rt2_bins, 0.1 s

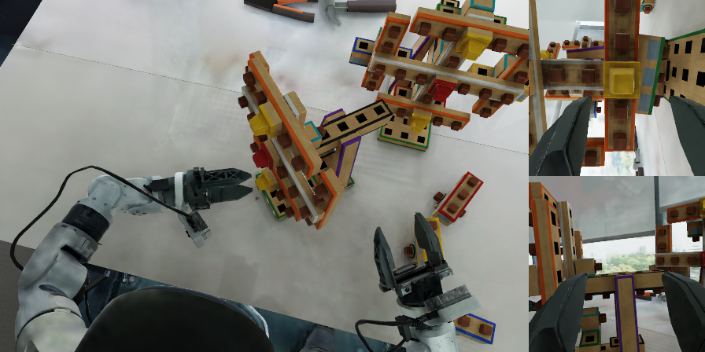R 257 -175 192, 75 49 44, 57 -82 -6, 55. L 307 53 89, 36 -93 -1, -1 1 -100, 55. Camera 90 -33 687, 37 9 -92, 24 -97 0

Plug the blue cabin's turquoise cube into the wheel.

0 130 123 125 123 137 124 82 119 127 136 128 129 128 140
